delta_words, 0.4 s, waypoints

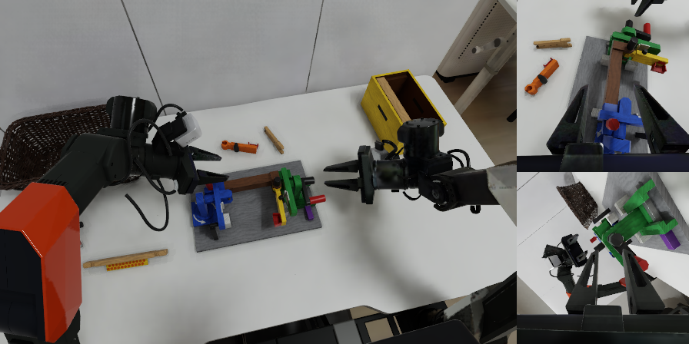R 149 570 325, -90 38 19, 22 79 -58, 25. L -76 525 319, 82 53 22, 34 -15 -93, 48. Camera 671, 0 86 51, 100 0 0

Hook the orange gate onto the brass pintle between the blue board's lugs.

R left 30 down 10 away 50 tipaway 24 ccw 12 tipright 7 open 1 L left 100 up 60 near 30 tipnear 11 ccw 19 tipright 19 open 1
